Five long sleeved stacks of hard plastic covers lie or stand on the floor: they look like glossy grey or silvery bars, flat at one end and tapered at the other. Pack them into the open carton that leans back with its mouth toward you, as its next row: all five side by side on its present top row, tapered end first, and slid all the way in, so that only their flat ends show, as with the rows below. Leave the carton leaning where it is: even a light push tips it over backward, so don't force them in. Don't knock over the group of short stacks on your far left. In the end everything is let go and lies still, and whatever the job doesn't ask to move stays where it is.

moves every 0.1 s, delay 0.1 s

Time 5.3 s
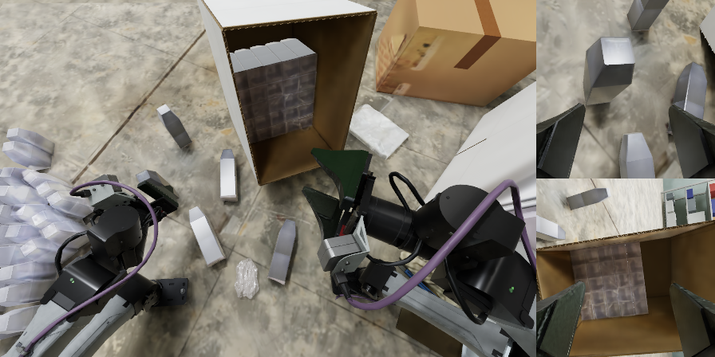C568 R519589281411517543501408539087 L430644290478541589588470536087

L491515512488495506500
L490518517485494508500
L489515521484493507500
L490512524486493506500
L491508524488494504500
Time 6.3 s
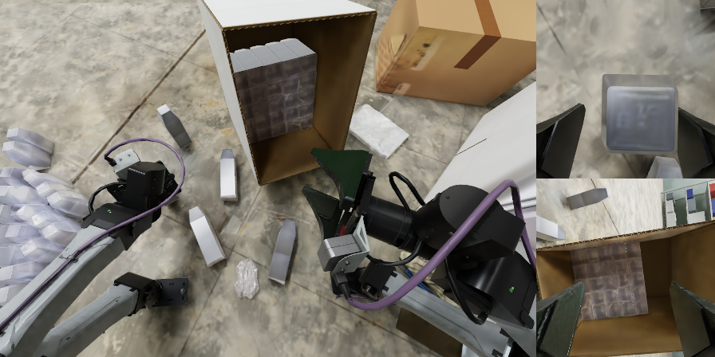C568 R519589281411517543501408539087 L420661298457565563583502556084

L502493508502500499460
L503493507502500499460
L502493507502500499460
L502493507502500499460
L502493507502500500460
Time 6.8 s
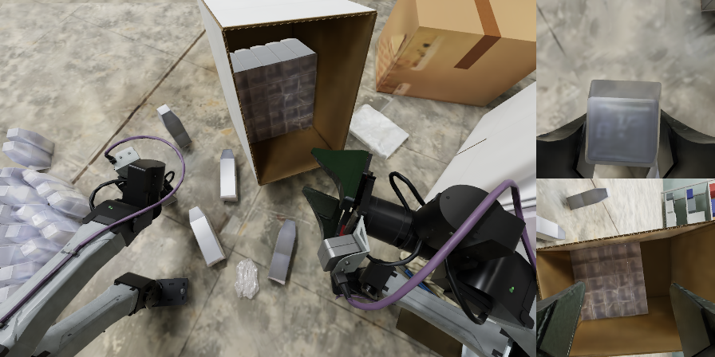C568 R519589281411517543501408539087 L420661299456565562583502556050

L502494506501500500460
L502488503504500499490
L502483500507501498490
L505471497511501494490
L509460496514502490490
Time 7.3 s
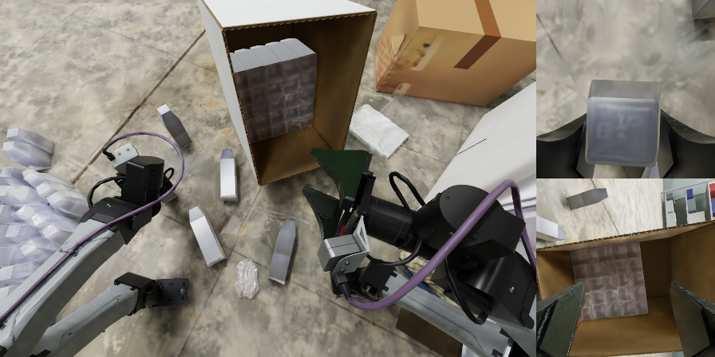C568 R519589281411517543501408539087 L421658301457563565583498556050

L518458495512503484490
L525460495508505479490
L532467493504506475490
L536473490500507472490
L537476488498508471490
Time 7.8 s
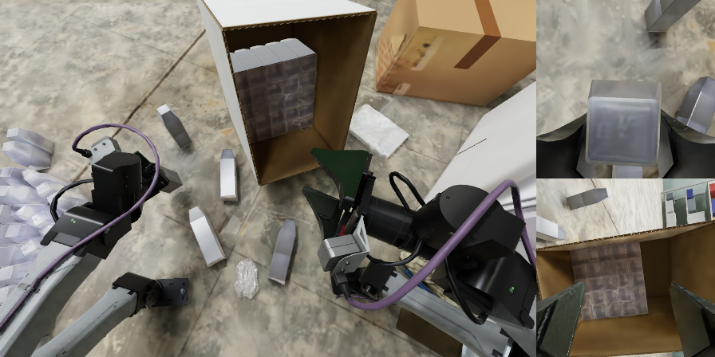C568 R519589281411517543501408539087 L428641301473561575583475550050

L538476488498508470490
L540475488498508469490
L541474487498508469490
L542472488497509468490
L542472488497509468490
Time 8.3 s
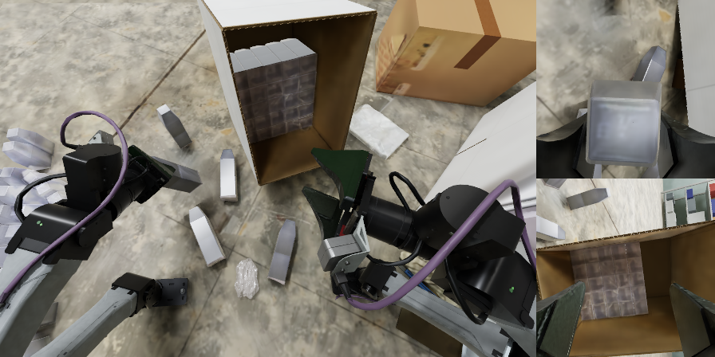C568 R519589281411517543501408539087 L440632299500567574575451544050

L543471489497509468490
L544472489496510468490
L544471489496510468490
L544470491496510467490
L545470491496510467490
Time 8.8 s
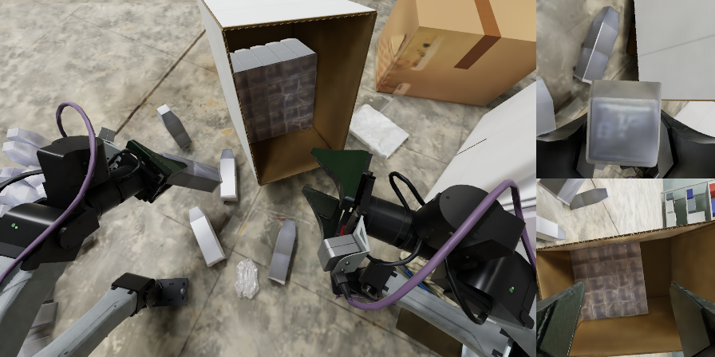C568 R519589281411517543501408539087 L454622296529564571559429539050

L545467493497510467490
L546463496499510466490
L547460498500510466490
L548459498500511466490
L549462496499512466490
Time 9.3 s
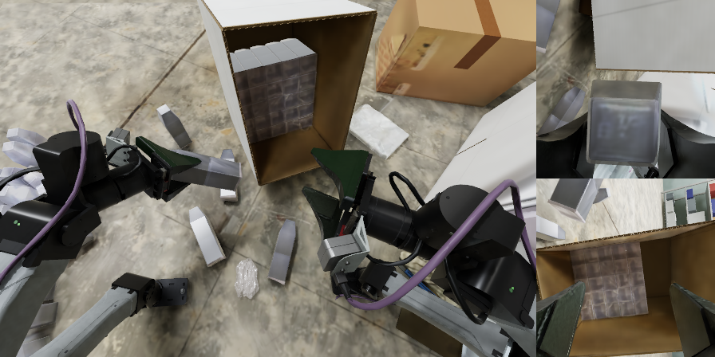C568 R519589281411517543501408539087 L466613295554553565535415540050

L547465495498512466490
L546467494498512467490
L541469495498511470490
L537469495499510472490
L530471495500509476490
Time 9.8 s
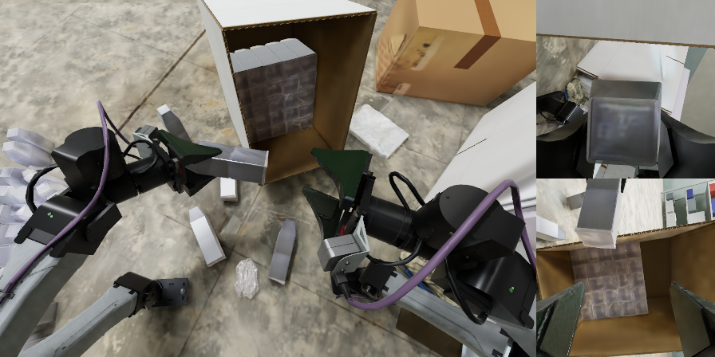C568 R519589281411517543501408539087 L480603295574533559509409540050

L526475494500508479490
L518481493501507484490
L512487493501506489490
L508491493501505492490
L507494492501505494490
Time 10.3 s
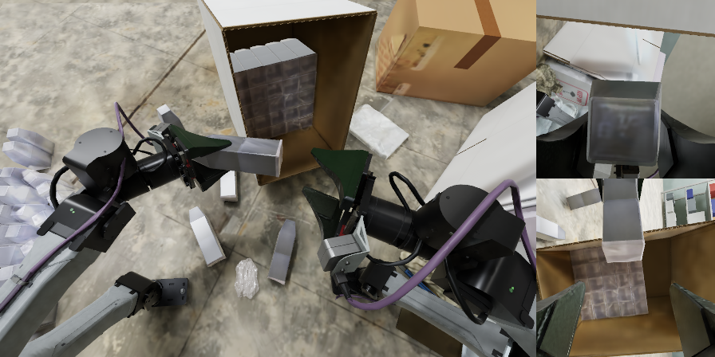C568 R519589281411517543501408539087 L486597296580520556495409540050

L507496492501505495490
L507498492500505496490
L506498493501504497490
L504497495501503498490
L502498498
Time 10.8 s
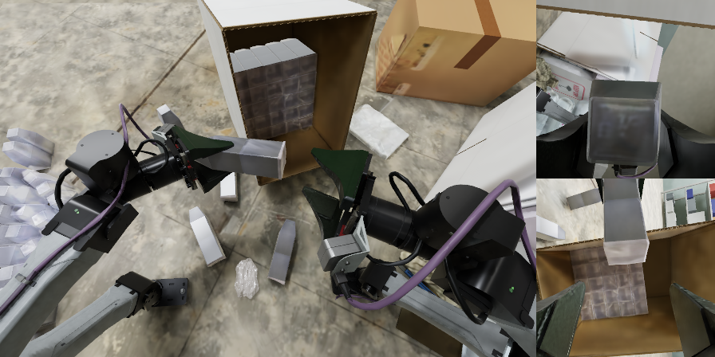C568 R519589281411517543501408539087 L488597294583517553493409541050

hold
hold
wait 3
L502500498500501500490
L505499496500502500490
L516496493500506500490
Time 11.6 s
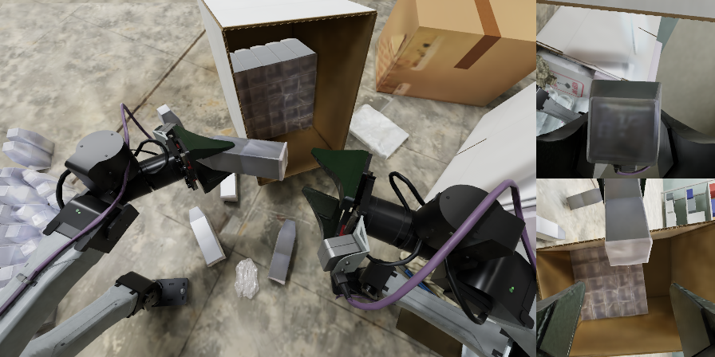C568 R519589281411517543501408539087 L488596294584516552493409540050

L525493490500509500490
L532489491500510500490
L533481492502510499490
L528477494503508498490
L523479496503506498490
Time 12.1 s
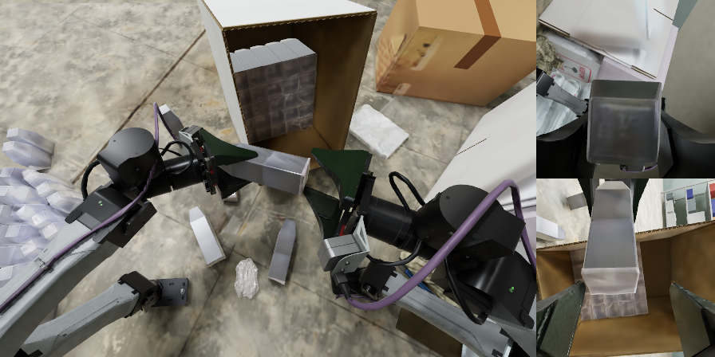C568 R519589281411517543501408539087 L500597289590518540500410543050

R500500500500500500482 L513483500503503498490
R500500500500500500482 L506484502503501498490
R500500500500500500460 L501484503503500498490
R500499500500500500460 L500487502503500499490
R500497500501500501460 L500490501
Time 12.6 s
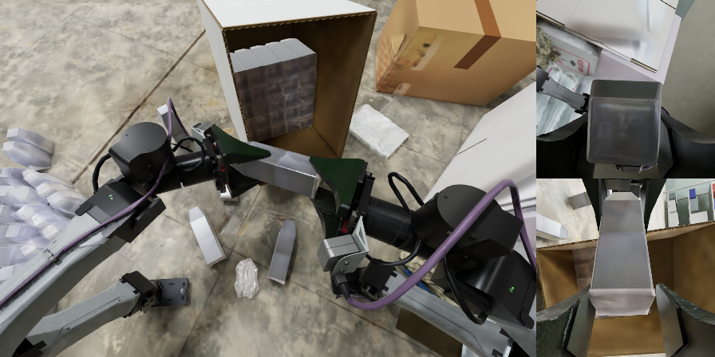C568 R519590281411519543500408540054 L504594289592517536500409542050

R500496500501500501460 L500493500
R500496501501500501460 L500494500
R500497501501500501460 L500495500
L499496499501500500538
L499497499501500499538
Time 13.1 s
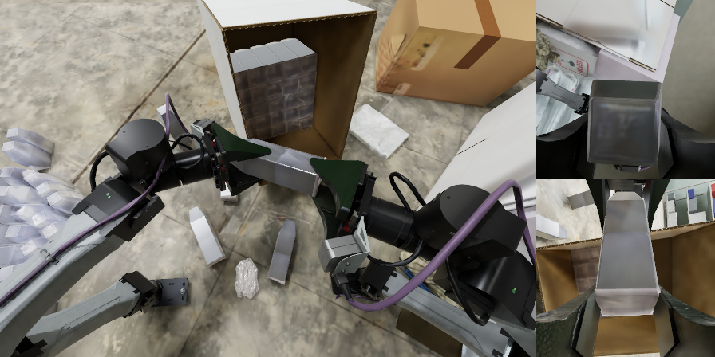C568 R519589281411518543500408539049 L504593289592516536500409541051

L498496493501501499534
L496497489501501499500
R505499503 L485495480504501500500
R510499506501501501490 L474492471507501500500
R510500506 L473497472507501501500
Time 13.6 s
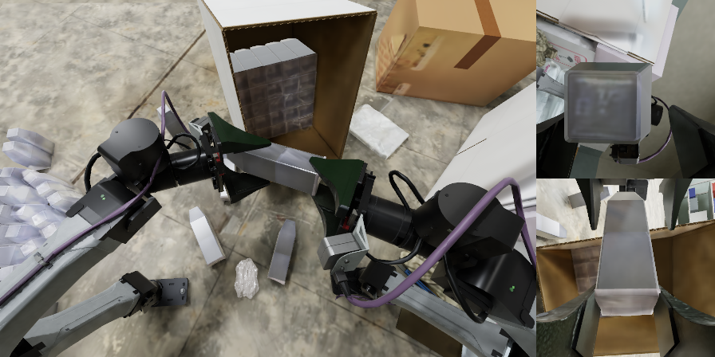C568 R520589283412518544501408540049 L503588285593513534499407537087

R513500507502501499490 L466511483507500506500
R517500509503502498490 L462525498506499512500
R520499510504503498490 L460534504505498515500
R520498511505504497490 L461537506506501517500
R519496511505505497490 L462534505510503518500
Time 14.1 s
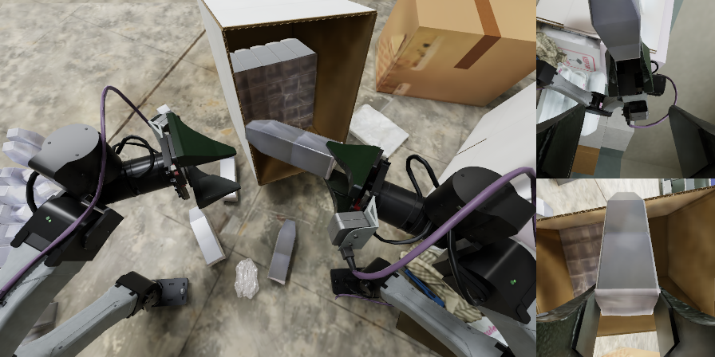C568 R527589290417518553504407537049 L489586282592512537503403523087

R515496509505504497490 L469528504509504515500
R513495514505506496490 L471529508510506516500
R510494519506508496490 L470534512510506517500
R508492517506507497490 L475532511507505515500
R509489523507510497490 L474532510508505516500
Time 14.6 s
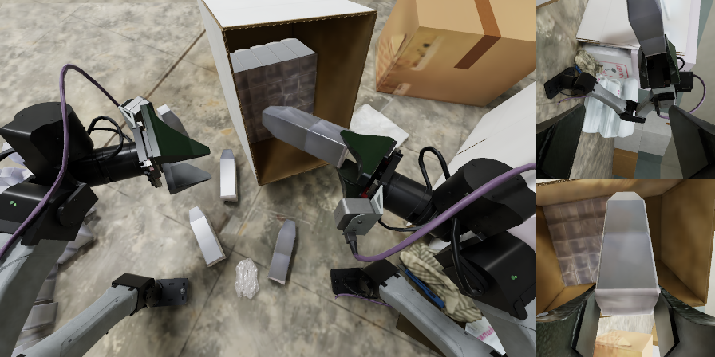C568 R533588296422518560503405532049 L476592288590522539521402506087

R511486530509514496490 L473532510509507516500
R511484526509513497490 L475528510507505514500
R512482529510514497490 L473532512507505515500
R512481531511515497490 L473533510508506516500
R510479526511513498490 L476528508506505513500
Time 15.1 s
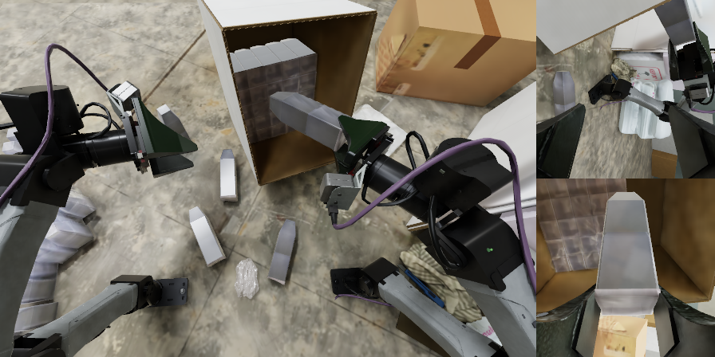C568 R534591306431521569500405530049 L467599296587531539538408489087

R510478528512514498490 L474530510506505514500
R510478531512515498490 L473532510507506515500
R509479526511513499490 L476527509506505513500
R508479528511513499490 L474530510506505514500
R507478529511513498490 L472532511507504516500
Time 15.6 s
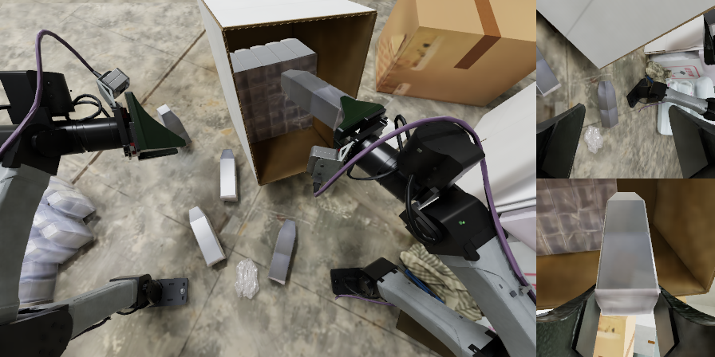C568 R536590317443520580499403523049 L457606304583538540551418473087

R506478525510511499490 L474528510505503514500
R506480527510512499490 L471532512505503515500
R506480527510512499490 L469533514506503517500
R506479523510510499490 L472530511504502515500
R505481523509509499490 L471532512505502516500
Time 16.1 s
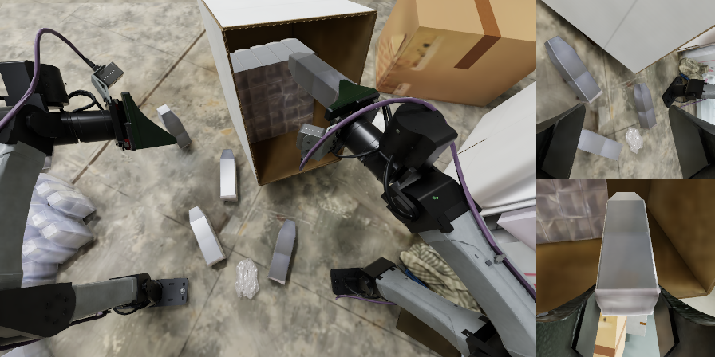C568 R537590328453518586497402518049 L447612312579544543561433457087

R505481523509509500490 L469533513506503517500
R504480520509508501490 L472530511504502514500
R503483518508507501490 L470532513504502515500
R503484515507505501490 L468533515505502517500
R504483512506504501490 L471529513504502515500
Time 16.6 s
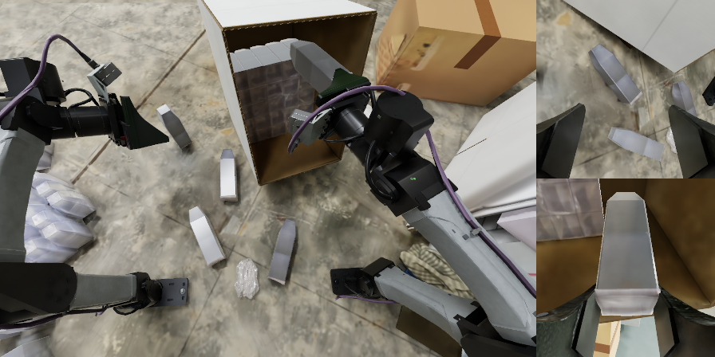C568 R535591335458515590496401515049 L438619319573550547569451446087

R505483508506504501490 L469530516506502516500
R505483505505504501490 L467531518508503517500
R505484503505503501490 L468529518508502516500
R505485503505503501490 L466531521508503516500
R504486503504503501490 L465532523509503517500
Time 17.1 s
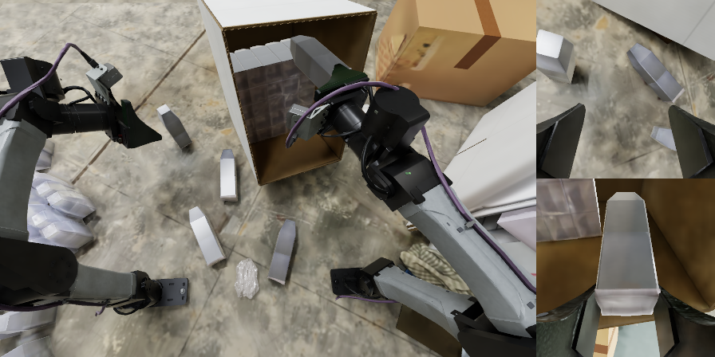C568 R535590337459514590496401514049 L429626327566555551573470438087

R505486503504503501490 L468530520508502516500
R504488502503503501490 L469532521508502516500
R504492501503502501490 L472531521508502516500
R502497501 L473535520506502515500
L477534514503501512500
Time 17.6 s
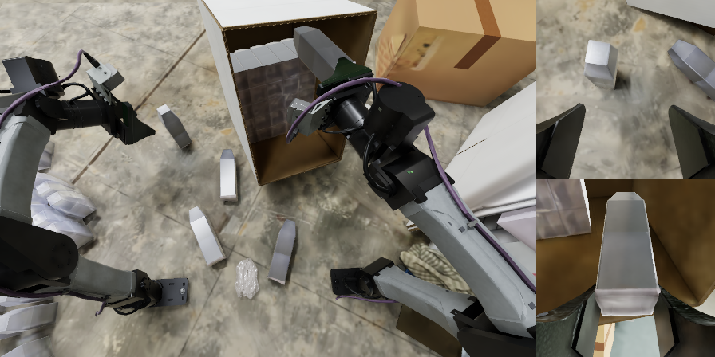C568 R536586338461510591497401510049 L419631337559556558572494431087

L482533510500500509500
R500503500 L486532507499499507500
R500503500 L489534505497499506500
R500503500 L491535503495498505500
R499503500 L493534501494498504500
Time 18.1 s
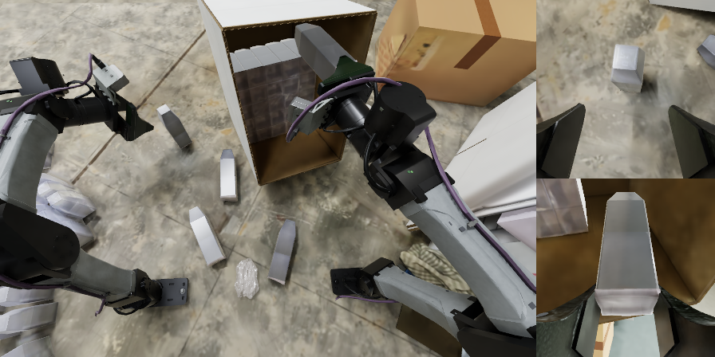C568 R537586338461509592498400509049 L415634344556556562571507430087

R499503500 L493533500494498504500
R499503499 L494531497494498503500
R499503499 L496532497493498503500
R499503500 L499533497492498502500
R499503500 L499532496492498502500
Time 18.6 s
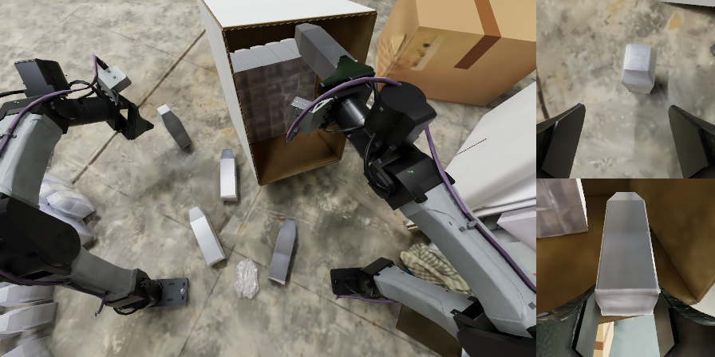C568 R537586338461509592498400509049 L414636347554556564571511430087

R499503500 L500531494491498501500
R499503500 L500529492491498501500
R499503500 L500528492491498501500
R499503500 L500528492491498501500
R499503500 L500529491491498500500
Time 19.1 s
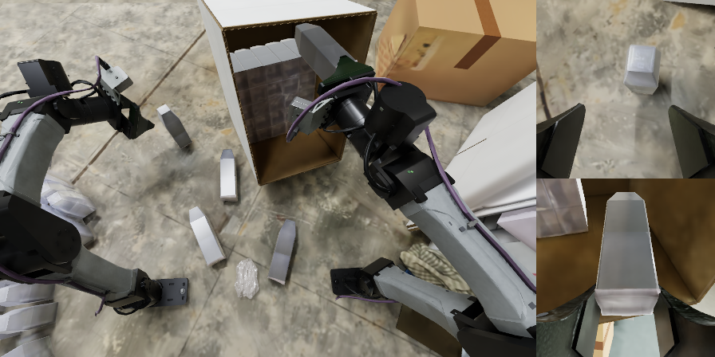C568 R537586338461509592498400509049 L414638347553556564571512431087

R499503500 L500525492492499500500
R499503500 L499516494494499500500
R499503500 L500506497
R499502500 L501501497
R500502500 L502500496
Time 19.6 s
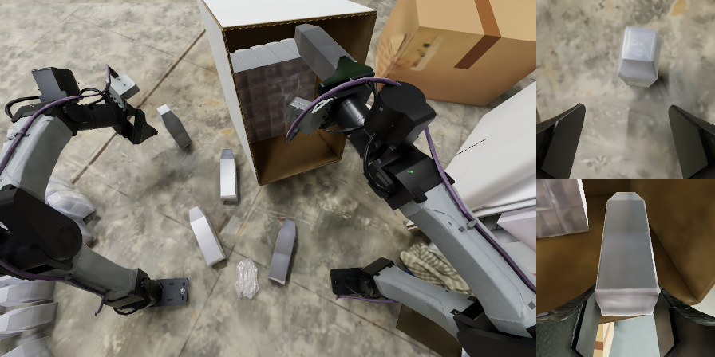C568 R537586338461509592498400509049 L413644346552560561572508431087

L501500497
L501499497
L501499498
L501498499
L500497500
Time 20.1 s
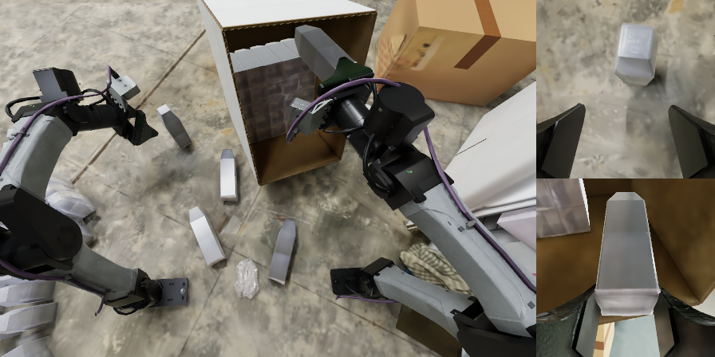C568 R537587338461510592498400510049 L414645345552561560572507431087

L500497500
L500497501
L500497501
L500497501
L500497501
L500497501
L500497501
L500497501
L500497501
L500497501
R499499510499501500490 L508506507500502500500
R498499521499502499490 L516514513498505499500
R496504534498503499490 L523523520496507499500
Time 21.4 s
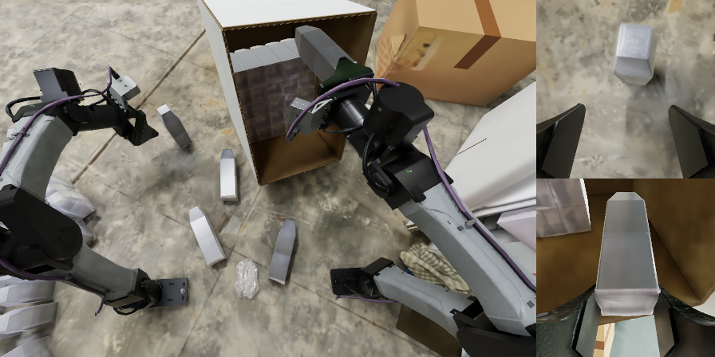C568 R537588340462511592497401511049 L414645345552561559571506430087

R495503540498503499490 L526532523495507499500
R495499534499503500490 L522533518494506499500
R495496534500502500490 L517528514495505499500
R495496535501502500490 L513521514497503499500
R495497535501502500490 L511518512497503500500
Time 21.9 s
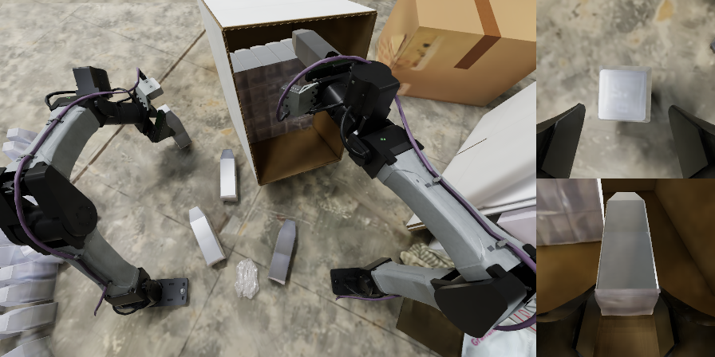C568 R535596354467519592494402518049 L423655352558564551565501424087

R495502537500502500490 L509516508498502500500
R493502538500502500490 L506513507
R493499536 L503511504498501500500
R494500532501501501490 L501510504
R495500528501501501490 L501510504
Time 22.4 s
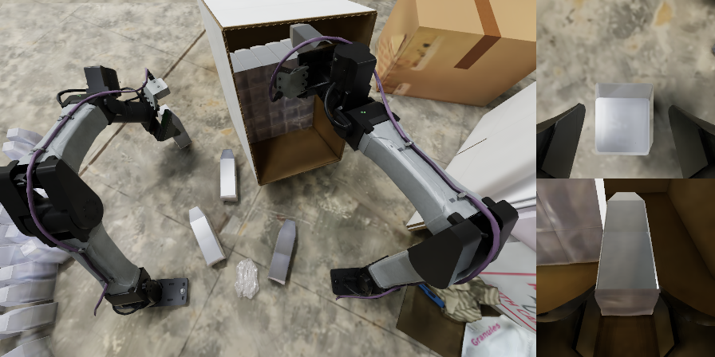C568 R533601369470522593493403521049 L426657355559564549563500422087

R497500525 L501509502498500500484
R498501523500502501490 L501508502498500500484
R500499515500502501528 L501508502498500500460
R502497510500502501528 L501508502498500500460
R504496505500502501525 L501508500498500500460
